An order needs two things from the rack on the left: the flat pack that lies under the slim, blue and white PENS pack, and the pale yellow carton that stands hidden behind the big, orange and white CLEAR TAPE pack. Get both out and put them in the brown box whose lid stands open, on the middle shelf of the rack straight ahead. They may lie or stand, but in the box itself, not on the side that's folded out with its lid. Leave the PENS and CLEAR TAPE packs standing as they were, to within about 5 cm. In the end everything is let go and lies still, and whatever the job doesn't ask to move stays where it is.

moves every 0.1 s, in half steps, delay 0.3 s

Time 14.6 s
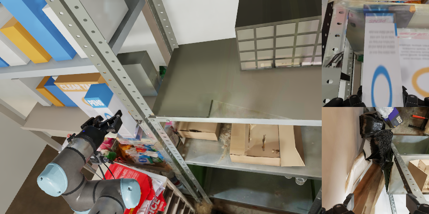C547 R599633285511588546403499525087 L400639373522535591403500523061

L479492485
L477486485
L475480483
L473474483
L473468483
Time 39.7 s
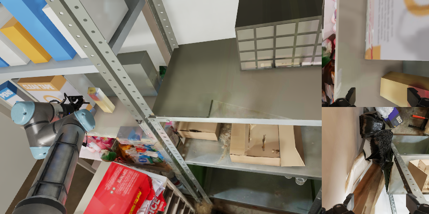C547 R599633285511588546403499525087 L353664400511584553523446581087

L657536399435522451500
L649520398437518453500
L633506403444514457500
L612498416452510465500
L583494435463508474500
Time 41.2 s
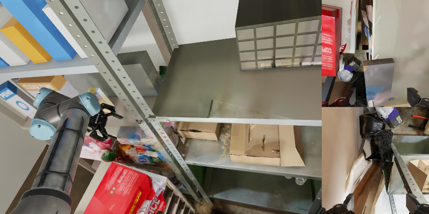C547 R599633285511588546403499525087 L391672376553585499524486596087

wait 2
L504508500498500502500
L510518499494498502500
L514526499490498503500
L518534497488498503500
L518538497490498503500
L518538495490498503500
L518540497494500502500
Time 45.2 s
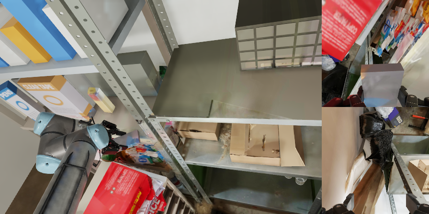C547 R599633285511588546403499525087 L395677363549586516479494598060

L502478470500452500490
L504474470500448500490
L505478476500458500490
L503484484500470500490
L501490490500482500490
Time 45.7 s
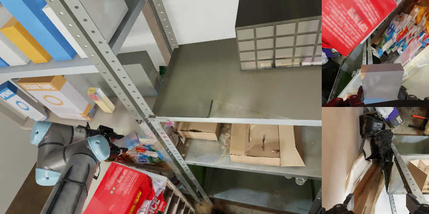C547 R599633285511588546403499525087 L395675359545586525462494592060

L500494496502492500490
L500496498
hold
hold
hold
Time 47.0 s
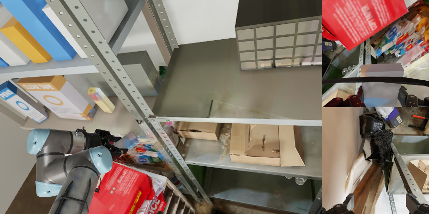C547 R599633285511588546403499525087 L396673356541585532448493585060

L621570323502488500490
L590568353502490500490
L557552399502492500490
L531534440
L514518469
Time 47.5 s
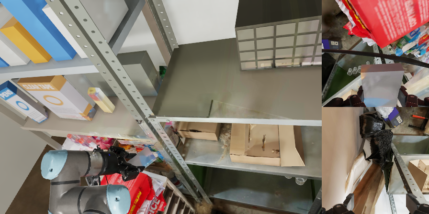C547 R599633285511588546403499525087 L413679336538586533445492583060

L507508486
L504504494
hold
hold
hold
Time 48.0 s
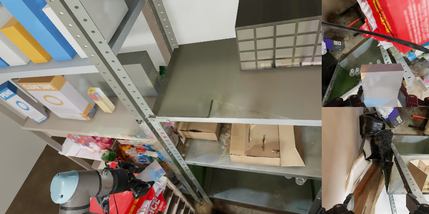C547 R599633285511588546403499525087 L419684326537586535443492582060

hold
hold
hold
hold
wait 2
L506502506
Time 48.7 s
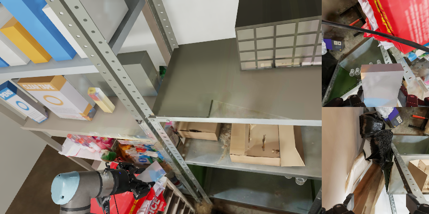C547 R599633285511588546403499525087 L419684325537586535443492582060

L523508521
L551514545500498502490
L588522573502496504490
L631530595504494504490
L676538607506490502490
L720546606510488497490
L683536580508490498490
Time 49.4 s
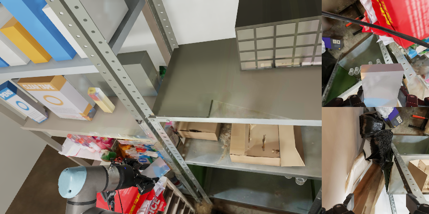C547 R599633285511588546403499525087 L424685330537586535442491581060

L712540567510490493490
L737542547511490489490
L770548528513488485490
L719538512511490485490
L728538492511490481490
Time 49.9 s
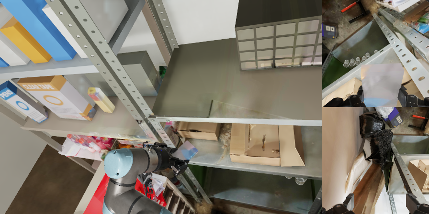C547 R599633285511588546403499525087 L452691345535585540438488578060

L721538472509492479490
L718538458509492477490
L696534449507492478490
L652526454505494482490
L600518465503496488490
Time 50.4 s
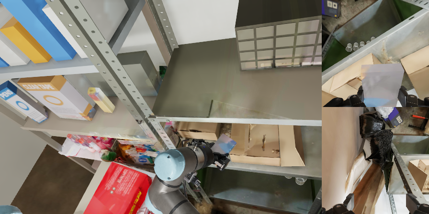C547 R599633285511588546403499525087 L487698347539579547433489574060

L559510477502498492490
L529504486
L514502493
L506500496
hold
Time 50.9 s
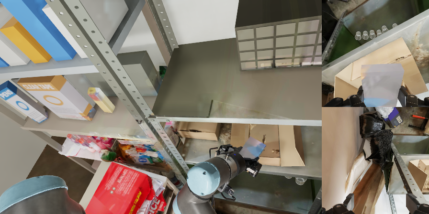C547 R599633285511588546403499525087 L508701341544575550431493572060

hold
hold
hold
hold
L505504510500498500490
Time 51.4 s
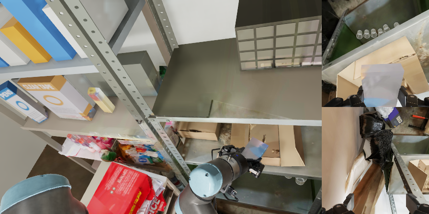C547 R599633285511588546403499525087 L510701341545574550430494572060

L511508521500494500490
L516512531500492500490
L520514537500490500490
L522514541500488500490
L524516541500488500490
L524516541500488500490
L524516541500488500490
L524516543500488500490
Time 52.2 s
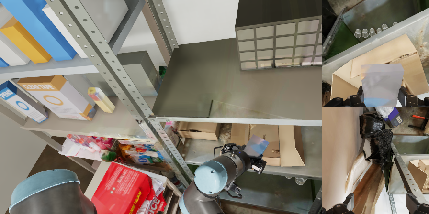C547 R599633285511588546403499525087 L512703344543574552428493569060

L524516543500488500490
L522516543500488500490
L522518543500488500490
L522518543500488500490
L522518543500488500490
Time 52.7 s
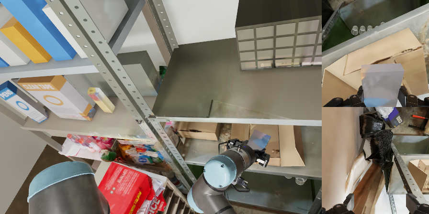C547 R599633285511588546403499525087 L516706350539574554424494564060

L524518541500488500490
L524520541500486500490
L524522539500486500490
L522524539500484500490
L522528537500482500490
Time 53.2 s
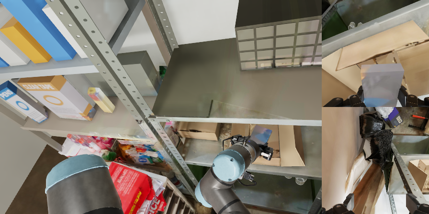C547 R599633285511588546403499525087 L519708356536574557420494559060

L522530535500482500490
L522532533500480500490
L522534529500480500490
L522534529502478500490
L521536527502478500490
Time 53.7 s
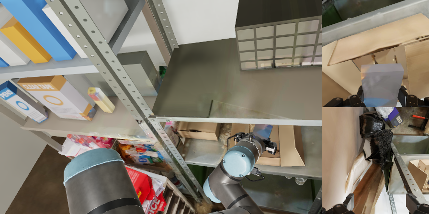C547 R599633285511588546403499525087 L522712362531574560415494552060

L521536527502478500490
L521536527500478500490
L521536527500478500490
L521536527500478500490
L521536527500478500490
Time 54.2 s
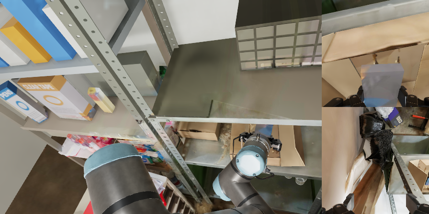C547 R599633285511588546403499525087 L525717366524574563410493542060

L521536527500478500490
L522536529498480502490
L520536529496482502490
L515528523496488502490
L511526523494492502490
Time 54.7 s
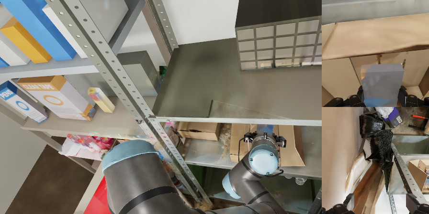C547 R599633285511588546403499525087 L529723370517573566405494531060

L509524524492494502490
L507522522490494503490
L507522522488496503490
L507522520488498503490
L505520520488498503490
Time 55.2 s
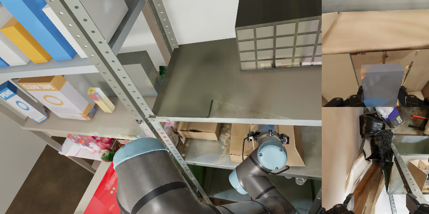C547 R599633285511588546403499525087 L531727374512575565404493526060

L505518518490498503490
L505516518490500503490
L505516516490500503490
L503514516490500503490
L503514514492500502490
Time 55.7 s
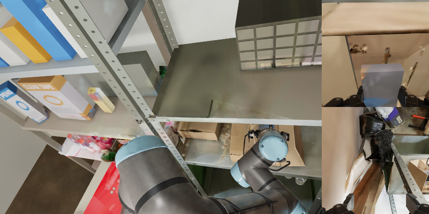C547 R599633285511588546403499525087 L532730376510579561403493525060

L503512512492500502490
L503512512494500502490
L503510510494500502490
L503508510
L502508508494500502490
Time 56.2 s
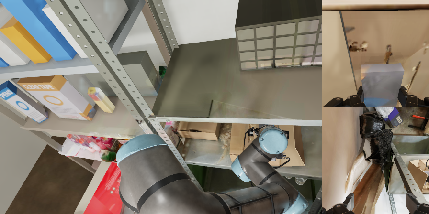C547 R599633285511588546403499525087 L532732378509582557403494525060

L500506508
L500506508
L500506508
L500506508496500502490
L502508508
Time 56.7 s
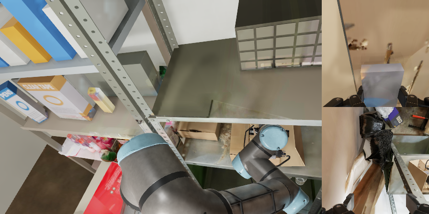C547 R599633285511588546403499525087 L533733379508583555403493525060

L502508508494500502490
L502508508
L500508508
L500506508
L500506506496500500490
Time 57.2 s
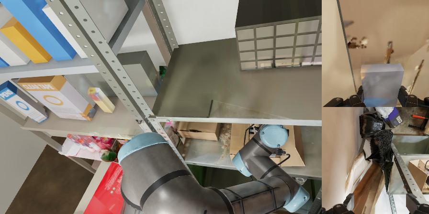C547 R599633285511588546403499525087 L533734380508584553403493525060

L500504506
L500504504
hold
hold
hold
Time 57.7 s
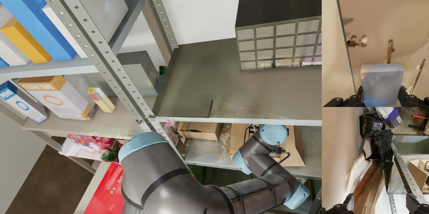C547 R599633285511588546403499525087 L533735381507585552403493525060

hold
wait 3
L500498500500500500514
L500498500500500500514
L500498500500500500514
L500498500500500500514
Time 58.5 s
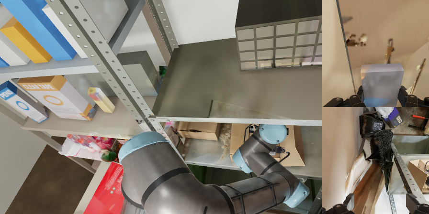C547 R599633285511588546403499525087 L533735382507586551403493525060

L498490492506500500510
L495482484512500497500
L495474474516500495500
L492468468520500495500
L492466466522500495500
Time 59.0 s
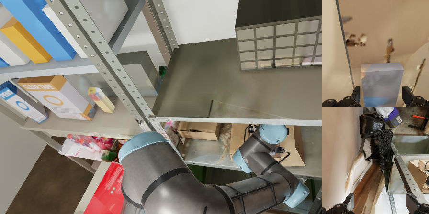C547 R599633285511588546403499525087 L533735381507585552403493525074

L490466466522500495500
L490466464520502495500
L490466464520502493500
L488466465516506495500
L488466465514506495500
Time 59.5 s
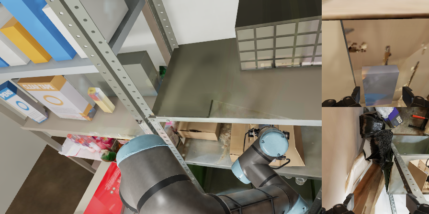C547 R599633285511588546403499525087 L532731377509580560403493524074

L486466465510510497500
L484466465506512498500
L484466467502514498500
L484466467500516500500
L484468465500516500500
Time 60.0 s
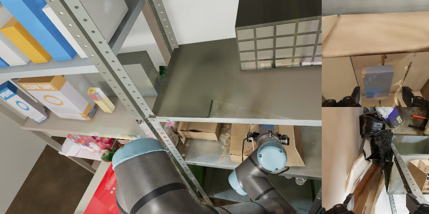C547 R599633285511588546403499525087 L530726372513575566404493527074

L482468465498518500500
L482468465498518500500
L482468465498518500500
L482468465498516500500
L482468465496516498500
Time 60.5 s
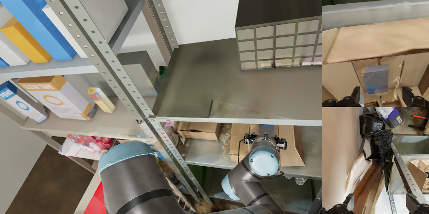C547 R599633285511588546403499525087 L528721367518574565406493534074

L482468465494514498500
L482470465492512496500
L482470467490508495500
L480470465488506493500
L480470465485502491500
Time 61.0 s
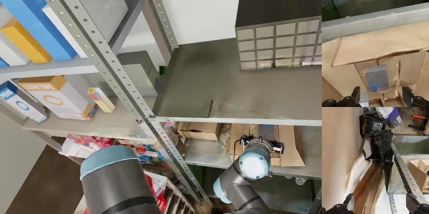C547 R599633285511588546403499525087 L525716362523575561410494542074

L480470465483500491500
L480472465483498489500
L480472465481498489500
L480472463479496487500
L480472463479496487500
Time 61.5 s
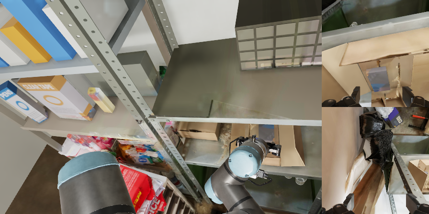C547 R599633285511588546403499525087 L523712357528578556411499545074

L485478473483496489500
L489484481490498493500
L493492488494498496500
L496496494
L498498496
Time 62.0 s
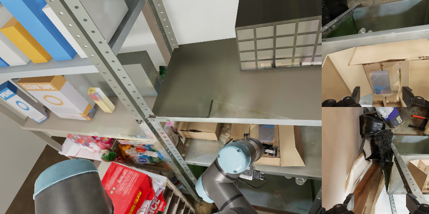C547 R599633285511588546403499525087 L520707352532581548410510543074

hold
hold
hold
hold
hold
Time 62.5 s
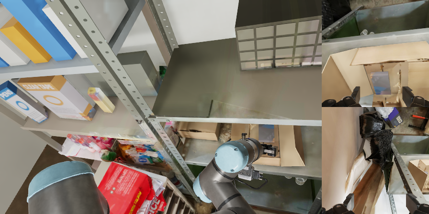C547 R599633285511588546403499525087 L519707351533582547410512542074

L484498505
L439490511496502504500
L371478519490504507500
L291464519484506509500
L220454503478510509500
L263462497482508507500
L232462468480510505500
L304474468486506503500
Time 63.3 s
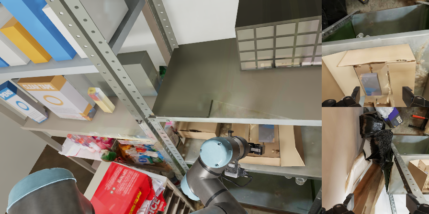C547 R599633285511588546403499525087 L505704353531584544410511543074

L270472436484508499500
L248472401484508493500
L295478413486508493500
L289478383487508489500
L304482364489508485500
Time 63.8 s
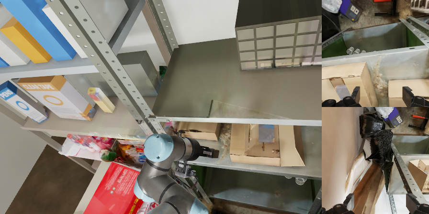C547 R599633285511588546403499525087 L468699349531589534412513545074

L320486351491508482500
L348490358495506482500
L392494384497504486500
L434498421499502490500
L463500454500502494500
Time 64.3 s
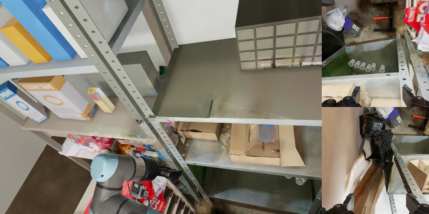C547 R599633285511588546403499525087 L436695331538589526415522548074

L483500477
L491500488
L496500494
hold
hold
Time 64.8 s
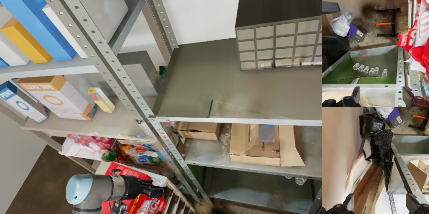C547 R599633285511588546403499525087 L426695320542587525417526549074

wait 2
L495492516502496500500
L481470557506490502500
L458436618514478505500
L424398690525466509500
L383368753533454512500
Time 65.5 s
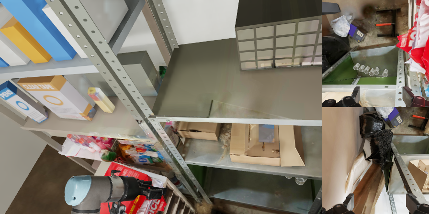C547 R599633285511588546403499525087 L425695319543587525417527549074

L397388714529462510500
L361378744533456512500
L392410680525466509500
L349398712531458510500
L380424661523468509500
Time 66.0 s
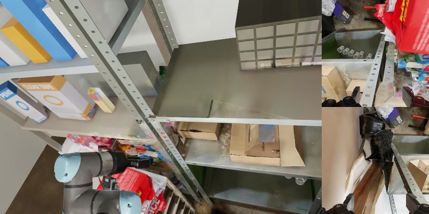C547 R599633285511588546403499525087 L414681346533585541409518537074

L338412691529460512500
L371434643521470509500
L335424665525462511500
L313424668527460513500
L347440634521466509500
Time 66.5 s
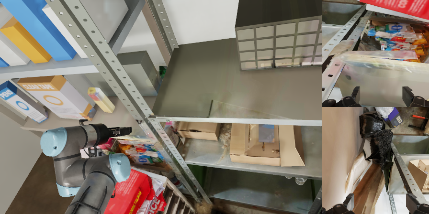C547 R599633285511588546403499525087 L396668372521580556403510522074

L346446622521468509500
L379460591516474507500
L413472563512482505500
L446482539508490504500
L471490522504494502500
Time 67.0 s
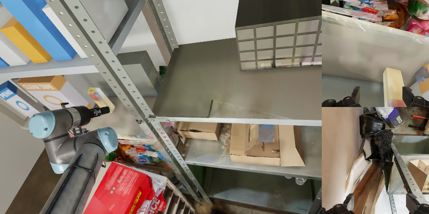C547 R599633285511588546403499525087 L370657396504572569400502503074

L485494511
L492496506
L496498504
hold
hold
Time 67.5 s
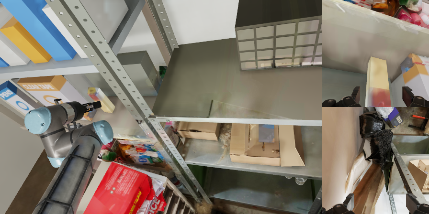C547 R599633285511588546403499525087 L362655402498570572400500497074

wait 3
L501502510508502500505
L499504522518502501505
L498506532524504501505
L496508538530504500505
L496508542530504500500
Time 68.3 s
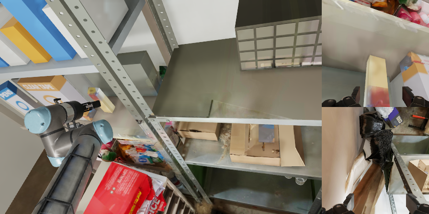C547 R599633285511588546403499525087 L361654403498569573400500497074

L496506544528504500500
L498506544522504501500
L498506544514504501500
L498506544508502500500
L498504544
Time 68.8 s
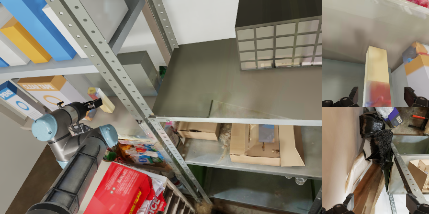C547 R599633285511588546403499525087 L361655409499557582400500499080

L498504544
L500504546
L502504540
L502504534
L501504522500500500460
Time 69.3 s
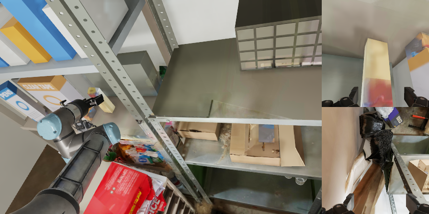C547 R599633285511588546403499525087 L360656416500554584400500500080

L501502514500500500460
L500502508500500500460
L500502504
L500502502500500500460
L500502502500500500460
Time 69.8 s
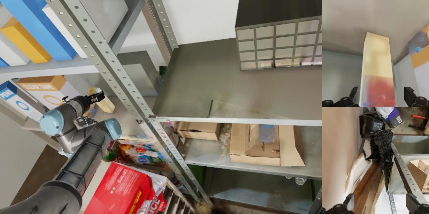C547 R599633285511588546403499525087 L360656420500553585400501500071

L500500502500500500460
L500500502500500500460
L502490498500500500460
L502480492
L503476482496500500490
